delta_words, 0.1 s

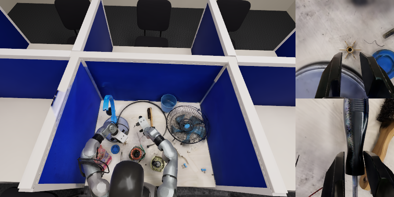R 1 1002 336, -14 85 50, 87 -14 47, 22. L -152 999 240, 38 88 -28, -58 -2 -82, 23. Camera 1059, 1 87 49, 100 -1 0

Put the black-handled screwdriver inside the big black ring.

R left 3 up 4 away 10 tipaway 2 cw 3 close 22 L right 0 tipaway 0 open 1
